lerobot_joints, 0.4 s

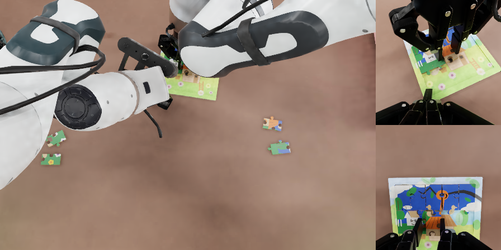R joints 31 42 18 -99 -12 141 63, 440 -21 20, -3 6 -100, -13 -99 -5, 30. L joints -101 46 52 -130 48 199 -86, 384 48 20, 49 -26 -83, -53 -85 -4, 0. Camera -4 -24 866, 33 0 -94, 3 -100 1
{"right_j1.pos": 31.0, "right_j2.pos": 42.2, "right_j3.pos": 17.6, "right_j4.pos": -99.4, "right_j5.pos": -12.5, "right_j6.pos": 140.9, "right_j7.pos": 62.6, "right_grip.pos": 33, "left_j1.pos": -100.6, "left_j2.pos": 46.3, "left_j3.pos": 51.9, "left_j4.pos": -130.4, "left_j5.pos": 48.2, "left_j6.pos": 199.2, "left_j7.pos": -86.2, "left_grip.pos": 0}

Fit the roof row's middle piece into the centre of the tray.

{"right_j1.pos": 31.2, "right_j2.pos": 42.2, "right_j3.pos": 17.3, "right_j4.pos": -99.5, "right_j5.pos": -12.3, "right_j6.pos": 141.1, "right_j7.pos": 62.6, "right_grip.pos": 50, "left_j1.pos": -100.6, "left_j2.pos": 46.3, "left_j3.pos": 51.9, "left_j4.pos": -130.4, "left_j5.pos": 48.2, "left_j6.pos": 199.2, "left_j7.pos": -86.2, "left_grip.pos": 0}
